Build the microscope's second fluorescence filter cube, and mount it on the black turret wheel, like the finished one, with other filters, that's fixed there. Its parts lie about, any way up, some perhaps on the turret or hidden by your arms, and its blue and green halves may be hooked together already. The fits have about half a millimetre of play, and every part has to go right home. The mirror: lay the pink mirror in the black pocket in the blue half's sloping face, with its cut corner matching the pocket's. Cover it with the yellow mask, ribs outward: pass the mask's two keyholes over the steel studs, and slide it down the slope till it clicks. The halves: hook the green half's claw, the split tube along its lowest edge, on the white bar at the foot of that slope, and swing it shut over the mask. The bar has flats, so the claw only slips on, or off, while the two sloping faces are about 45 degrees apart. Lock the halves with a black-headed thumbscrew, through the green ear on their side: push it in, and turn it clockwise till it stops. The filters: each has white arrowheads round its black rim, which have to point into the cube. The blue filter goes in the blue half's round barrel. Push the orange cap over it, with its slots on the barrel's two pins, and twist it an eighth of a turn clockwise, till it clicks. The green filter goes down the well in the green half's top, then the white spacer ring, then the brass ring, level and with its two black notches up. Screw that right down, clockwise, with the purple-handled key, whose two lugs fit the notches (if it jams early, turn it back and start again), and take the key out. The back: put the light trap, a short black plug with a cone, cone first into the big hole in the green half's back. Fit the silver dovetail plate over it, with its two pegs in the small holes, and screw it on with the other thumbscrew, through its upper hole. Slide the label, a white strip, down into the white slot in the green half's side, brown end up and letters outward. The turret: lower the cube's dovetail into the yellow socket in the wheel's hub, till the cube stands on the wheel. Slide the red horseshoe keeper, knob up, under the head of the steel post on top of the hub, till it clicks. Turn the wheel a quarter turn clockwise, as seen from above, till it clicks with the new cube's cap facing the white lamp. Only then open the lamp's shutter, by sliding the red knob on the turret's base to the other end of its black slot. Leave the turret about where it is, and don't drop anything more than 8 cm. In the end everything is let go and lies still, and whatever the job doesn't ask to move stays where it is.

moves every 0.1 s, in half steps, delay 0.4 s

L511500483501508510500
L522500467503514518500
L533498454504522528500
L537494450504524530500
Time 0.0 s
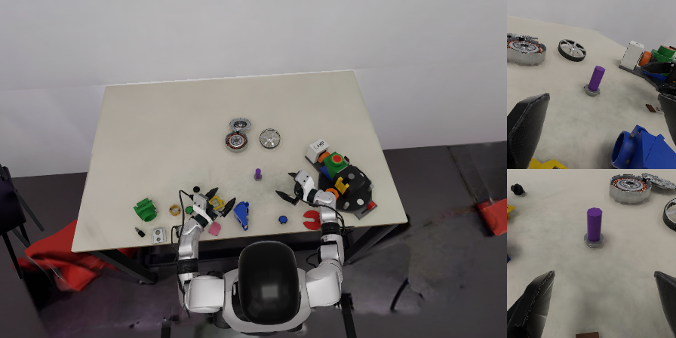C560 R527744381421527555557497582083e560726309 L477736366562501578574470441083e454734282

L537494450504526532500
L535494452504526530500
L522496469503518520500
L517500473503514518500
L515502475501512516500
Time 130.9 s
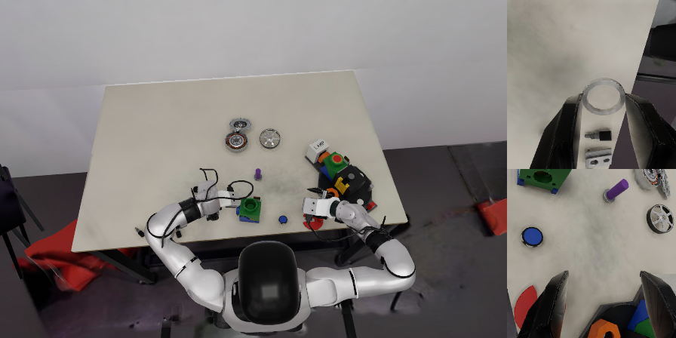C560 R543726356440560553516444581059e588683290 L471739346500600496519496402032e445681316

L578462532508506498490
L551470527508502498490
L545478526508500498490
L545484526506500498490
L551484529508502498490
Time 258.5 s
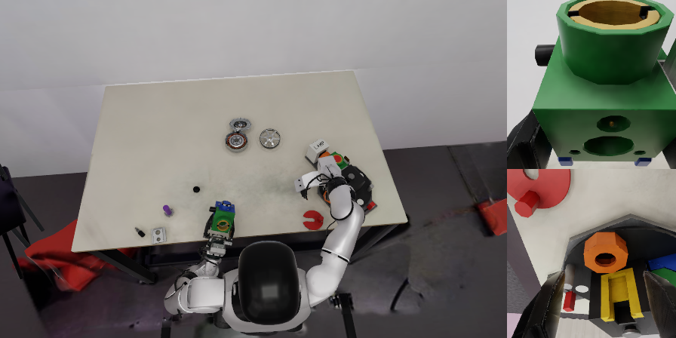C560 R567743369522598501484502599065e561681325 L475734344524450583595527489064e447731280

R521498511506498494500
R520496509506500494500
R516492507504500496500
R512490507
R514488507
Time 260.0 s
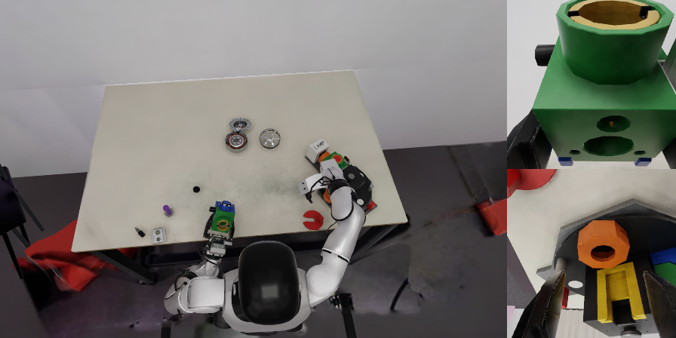C560 R571745371526596505481500598065e562683325 L475734344524450583595527489064e447731280

R506532500500502502500
R506534500
R504528502
R502524504
R502524504
R502520504
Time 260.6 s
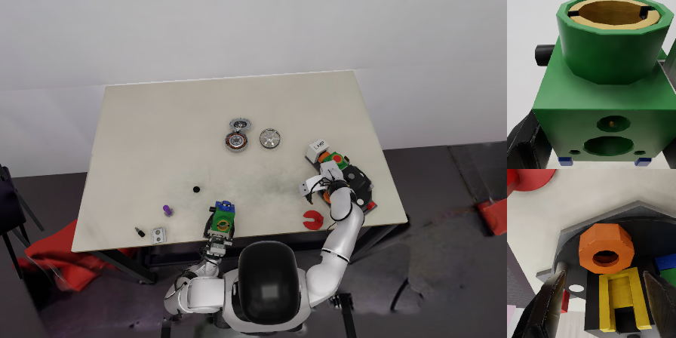C560 R572749370527596504482501598065e562685326 L475734344524450583595527489064e447731280

R502516502
R502514500
R502516500
R500518500
R500512502
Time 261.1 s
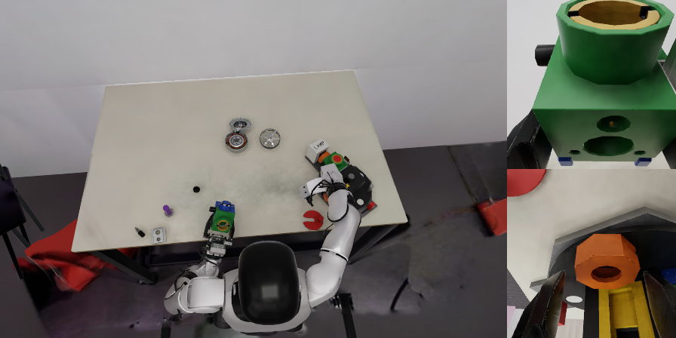C560 R573753371527596505482500598065e561689326 L475734344524450583595527489064e447731280

R498506502
R498502500500502502471
R498504498498502502471
R498504498498500502482
R498502498500500502487
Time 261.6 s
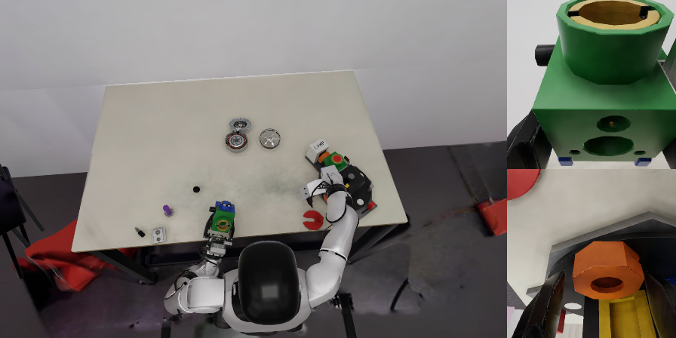C560 R574756371527596505481500598065e560691327 L475734344524450583595527489064e447731280

R498504498500500502487
R498504496498500502487
R498504498
hold
hold
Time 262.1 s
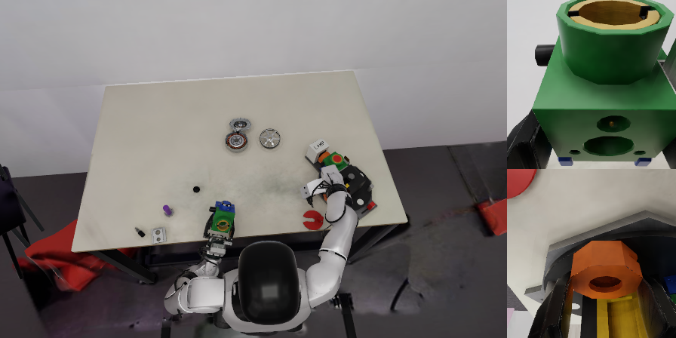C560 R574756372526596505482500598049e560692327 L475734344524450583595527489064e447731280

hold
hold
R498496498 L520490503504508508490
R498492498 L540482506507518516490
R498484498 L558470507511526523490
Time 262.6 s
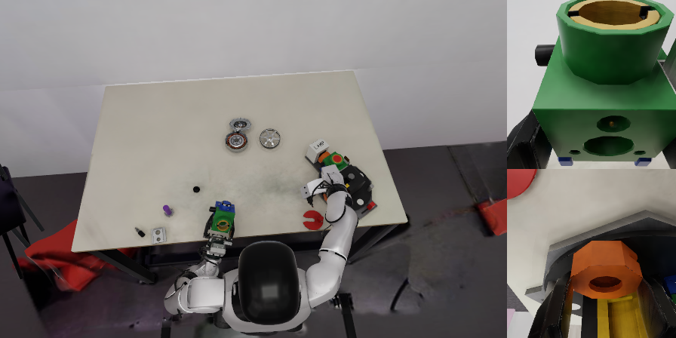C560 R574756372526596505482500598049e560692327 L475734344524450583595527489064e447730281

R500476500 L564466505511530525490
R494458500502500506490 L560470503513530525490
R490442499501502510490 L556478505513528525490
R464444490499500524490 L552490505511528523490
R437452485496496534490 L552498503511528525490
R447468487496496528490 L534502502507518516490
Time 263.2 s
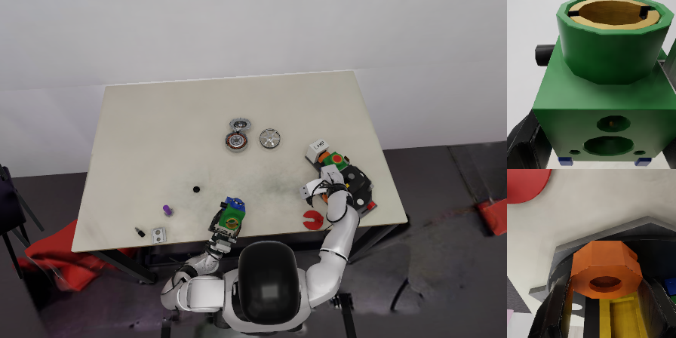C560 R572753371524597504480501598049e562689326 L486728346547450573586544475064e445728284

R439474487496494530490 L536512504507518516490
R431474484498494534490 L544516506509520519490
R441476489500496528490 L538514504507518514490
R437472489500494530490 L536514502507518514490
R429466486498492534490 L538510504507518514490
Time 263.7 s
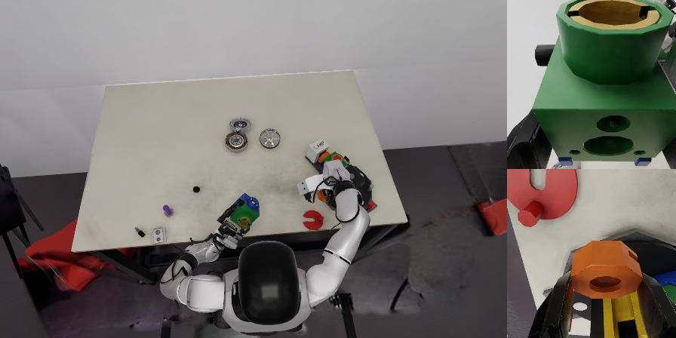C560 R564745367506600500479502598049e565682323 L495727347566454560573559465064e445726292

R442468491500494528490 L534504506507514512490
R439462489500492530490 L516502503502506504490
R433456486500492534490 L504498502
R442460491502492530490 L502492504
R439456487502490530490 L500492504
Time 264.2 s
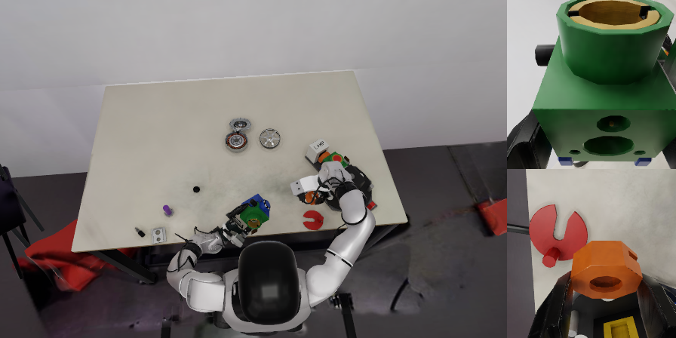C560 R551741363483599496476500597049e568680321 L504730347580461546558570459064e448726298

R435450484502488534490 L500490504
R445454487502490530490 L500492504
R443450485504490530490 L500494504
R439442481504488532490 L500494504
R443446483504490530490 L500496504
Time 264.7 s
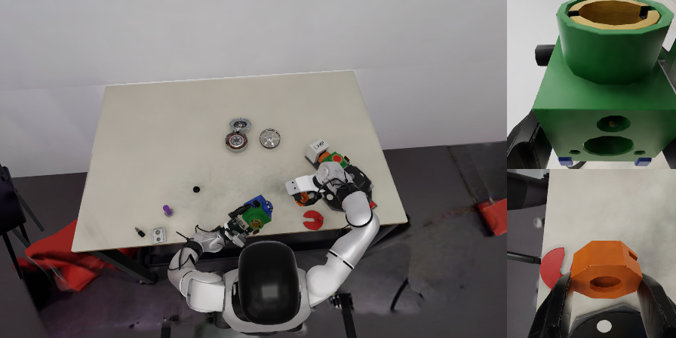C560 R539735359463593493471496596049e570678319 L505731347581462545557571458064e449726299

R445452485505490526490e508502492
R449458485505490522490
R451462487505490520490
R459466488505492518490
R468472492503496516490
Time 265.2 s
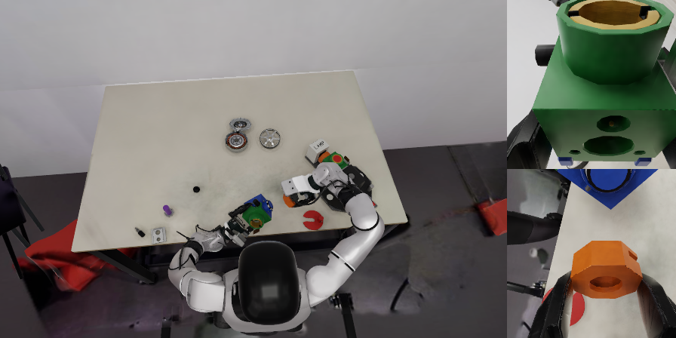C560 R529727354446584490466490594049e572677317 L505730348580460545558570458064e449726299

R472480492503496512490
R474486497504496508490
R474490497504496506490
R474490497504496506490
R476492497504498506490
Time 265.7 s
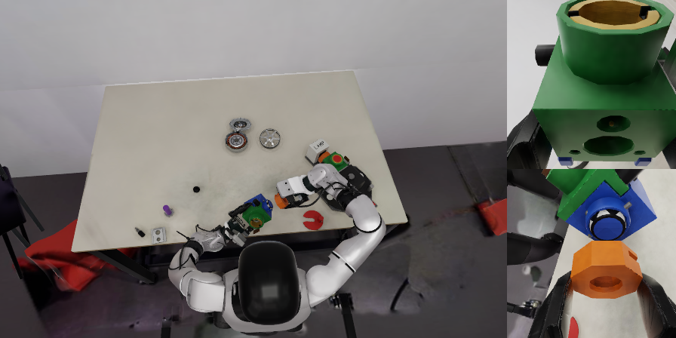C560 R522723351438577488464486592049e573678317 L505730348580461545558570459064e449726299

R478492497504498506490
R484490497504498506490
R488488499
R492488502
R492488502
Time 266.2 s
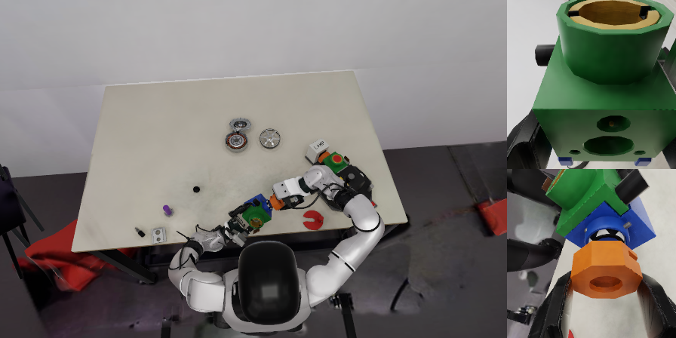C560 R518723350436576487462484591049e572678318 L505730348580461546558570459064e449726299

R492488502
R492486504
R496488502
R498492502
R498496502
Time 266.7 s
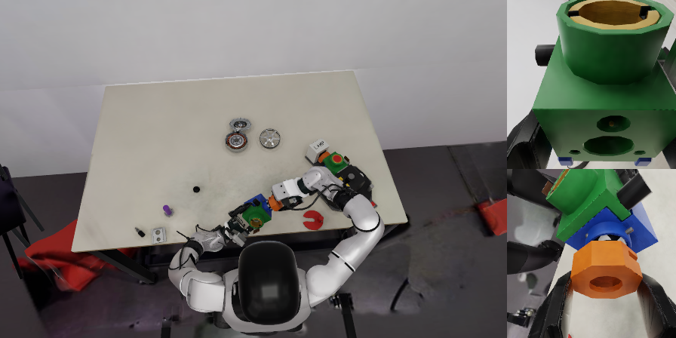C560 R517723350436575487462483591049e572678318 L505730348580461546558570459064e449726299

hold
hold
hold
hold
R500500500512492503490
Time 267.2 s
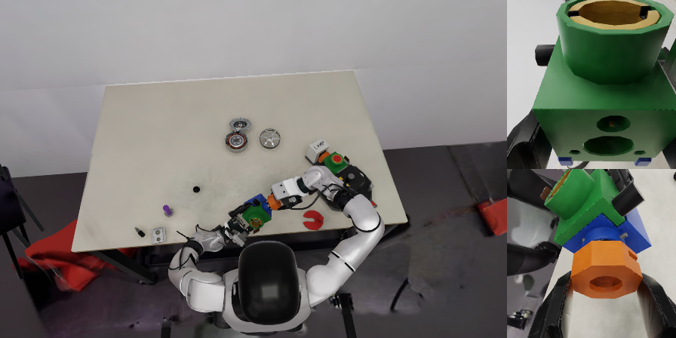C560 R517722350435575487462482591049e572678317 L505730348580461546558570459064e449726299

R500502500524484505490
R500502500534478508490
R500504500536476510490
R498504500536474510490
R498504498536474510490
R500502500538474508490
R500502500538476508490
R500504500538476510490
